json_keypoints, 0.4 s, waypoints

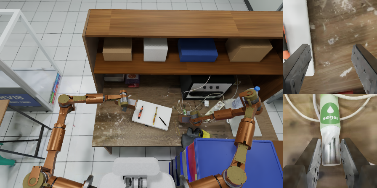R 498 -402 44, 51 -3 -86, -4 -100 1, 15. L 533 76 149, 9 -3 -100, 29 96 0, 34. Camera -6 -6 1338, 48 -2 -88, -1 -100 2
{"right": {"points": [435.9, -398.4, 147.3, 498.3, -384.2, 44.2, 497.0, -419.0, 44.6]}, "left": {"points": [521.6, 79.9, 268.7, 540.7, 102.0, 149.3, 524.9, 50.8, 149.3]}}

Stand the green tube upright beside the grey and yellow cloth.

{"right": {"points": [425.2, -398.6, 176.0, 467.2, -391.2, 63.4, 466.6, -411.1, 63.6]}, "left": {"points": [520.8, 79.8, 265.4, 538.9, 101.3, 145.9, 523.5, 51.2, 146.0]}}
